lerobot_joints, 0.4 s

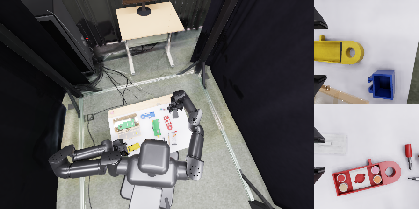R joints -81 -14 102 -38 23 -75 58, 489 -147 103, -11 -4 -99, -18 98 -2, 38. L joints -51 104 -94 -167 -115 -58 -14, 105 243 98, 12 -22 -97, 88 48 0, 75. Camera 66 -6 1294, 38 2 -92, 8 -100 2
{"right_j1.pos": -80.9, "right_j2.pos": -14.3, "right_j3.pos": 102.2, "right_j4.pos": -37.7, "right_j5.pos": 23.3, "right_j6.pos": -74.9, "right_j7.pos": 58.0, "right_grip.pos": 36, "left_j1.pos": -51.4, "left_j2.pos": 104.1, "left_j3.pos": -94.3, "left_j4.pos": -167.5, "left_j5.pos": -114.8, "left_j6.pos": -58.2, "left_j7.pos": -13.9, "left_grip.pos": 72}

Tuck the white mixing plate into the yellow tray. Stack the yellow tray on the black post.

{"right_j1.pos": -80.8, "right_j2.pos": -16.1, "right_j3.pos": 99.8, "right_j4.pos": -38.2, "right_j5.pos": 34.0, "right_j6.pos": -73.4, "right_j7.pos": 48.9, "right_grip.pos": 37, "left_j1.pos": -51.4, "left_j2.pos": 104.1, "left_j3.pos": -94.3, "left_j4.pos": -167.5, "left_j5.pos": -114.8, "left_j6.pos": -58.2, "left_j7.pos": -13.9, "left_grip.pos": 73}
